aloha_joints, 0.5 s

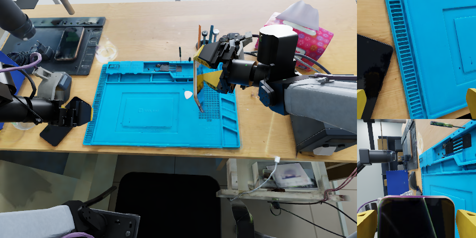R joints 21 112 62 24 -47 67, 418 29 134, 32 90 -30, -4 -30 -95, 70. L joints 36 87 54 -45 27 37, 278 367 80, 42 -26 -87, -11 -97 23, 93. Camera 79 17 552, 40 12 -91, 13 -99 -7
[0.633, 1.521, 0.944, -0.788, 0.468, 0.639, 1.00, 0.361, 1.947, 1.086, 0.414, -0.816, 1.170, 0.75]

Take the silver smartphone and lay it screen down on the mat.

[0.496, 1.230, 0.687, -0.467, 0.712, 0.036, 1.00, 0.403, 2.040, 1.030, 0.890, -0.914, 1.476, 0.30]
